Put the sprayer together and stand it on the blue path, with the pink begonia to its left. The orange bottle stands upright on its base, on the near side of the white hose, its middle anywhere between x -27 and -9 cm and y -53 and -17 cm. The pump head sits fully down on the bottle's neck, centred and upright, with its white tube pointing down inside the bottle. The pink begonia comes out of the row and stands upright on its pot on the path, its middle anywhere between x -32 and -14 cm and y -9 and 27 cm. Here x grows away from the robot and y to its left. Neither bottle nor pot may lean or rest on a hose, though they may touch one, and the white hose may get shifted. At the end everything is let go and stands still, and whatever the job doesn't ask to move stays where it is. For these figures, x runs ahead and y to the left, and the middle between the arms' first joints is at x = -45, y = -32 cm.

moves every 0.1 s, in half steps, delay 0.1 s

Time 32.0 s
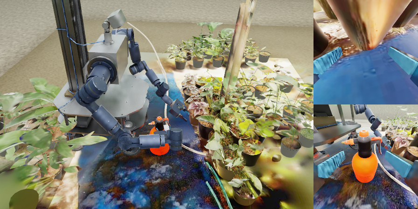C534 R508787601481535592598500521081e455750528 L565848707576559473467499406092e469759768

L525506491
L523506491
L523504491
L523502493
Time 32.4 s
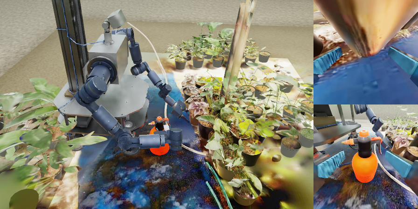C534 R508787601481535592598500521081e455750528 L570850706576559473467499406092e472759763

L521502492
L519500492
L519498492
L519498492
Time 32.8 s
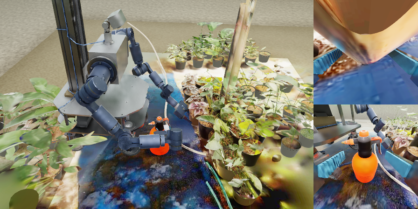C534 R508787601481535592598500521081e455750528 L574850704576559473467499406092e475758758

L519498492
L512498497502500500468
L504498498502500500468
L502500500500500500469
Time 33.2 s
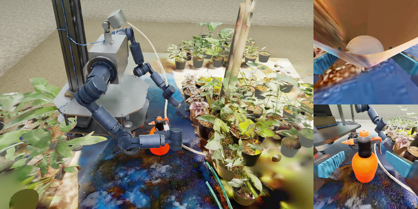C534 R508787601481535592598500521081e455750528 L577850704576559474468500405092e477757756

hold
hold
L494476501
L490452503
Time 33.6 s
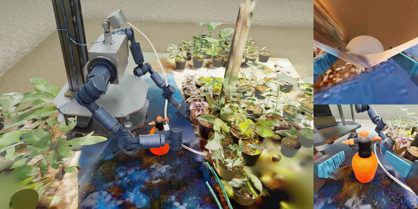C534 R508787601481535592598500521081e455750528 L576848703576559473467500406092e477756759

L487448509
L489448507
L491446507
L491446507
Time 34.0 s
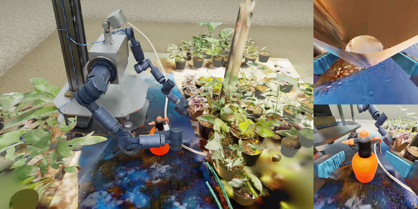C534 R508787601481535592598500521081e455750528 L573837704576560473467499406091e478754770

L496468504e492498521
L500490502e488506503
hold
hold
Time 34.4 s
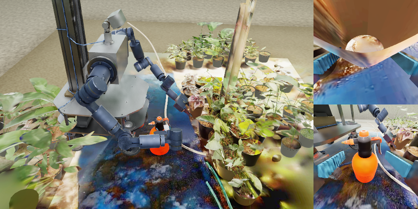C534 R508787601481535592598500521081e455750528 L572833705576560474467500405091e478753774

hold
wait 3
L496504500e492506501
L482510502494502499490e473514507
L460520504490506499490e450522520
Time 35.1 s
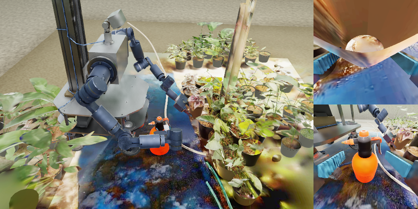C534 R508787601481535592598500521081e455750528 L572833705576558472467498406091e474754775

L439526511488510499490e427526528
L422528523488512499490e405526534
L406528538488514497490e388522540
L393524554491516495490e376512544
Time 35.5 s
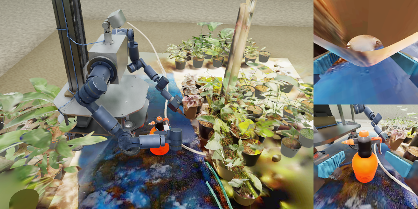C534 R508787601481535592598500521081e455750528 L557837709574553460459489409090e456758781

L378522565497520494490e368500544
L365518575502522496490e366488543
L356512580506524497490e372472544
L354508578508526499490e381462539
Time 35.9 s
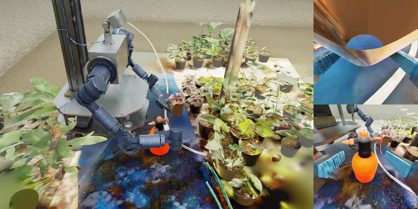C534 R508787601481535592598500521081e455750528 L530841724569551449445492417090e430757790

L353506576512528501490e393456534
L362502567514528502490e408452528
L383498555513524505490e428456522
L410498542511520505490e449464516
